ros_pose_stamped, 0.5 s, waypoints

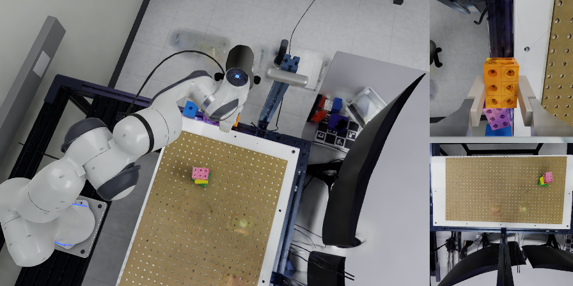R 472 563 65, -1 -1 -100, -6 -100 1, 40. Camera 530 105 1236, -8 28 -96, 96 26 0
pose: {position: {x: 0.4720, y: 0.5628, z: 0.0647}, orientation: {x: 1.000, y: -0.028, z: -0.002, w: 0.005}}
gripper: {position: 0.0397}

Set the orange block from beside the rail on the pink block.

pose: {position: {x: 0.4356, y: 0.4047, z: 0.1462}, orientation: {x: 0.998, y: 0.055, z: -0.001, w: 0.002}}
gripper: {position: 0.0000}
